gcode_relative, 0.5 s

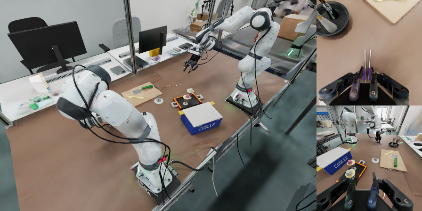R 414 -224 217, -14 81 -57, 99 16 0, 45. L 477 535 23, 18 -20 -96, -74 -67 0, 27. Camera -352 753 964, 55 -46 -70, -64 -77 0

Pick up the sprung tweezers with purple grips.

T1 G91 G1 X0.0 Y0.0 Z0.0 A0.0 B0.0 C0.0 S45.4
T2 G91 G1 X0.3 Y0.2 Z-0.7 A-0.1 B0.0 C-0.2 S26.5
